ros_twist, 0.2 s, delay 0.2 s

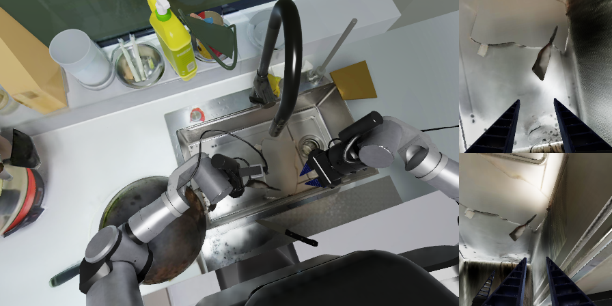R 215 -245 187, -7 32 -94, -98 -20 0, 30. L 284 -45 124, -5 -39 -92, -99 14 0, 51. Camera 217 22 937, 21 -7 -97, -32 -95 0

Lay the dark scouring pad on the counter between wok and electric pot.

right_twist: {linear: {x: -0.075, y: 0.008, z: 0.074}, angular: {x: 0.20, y: 0.00, z: -0.36}}
right_gripper: {position: 0.042}
left_twist: {linear: {x: -0.013, y: -0.049, z: -0.076}, angular: {x: 0.00, y: -0.01, z: -0.24}}
left_gripper: {position: 0.052}
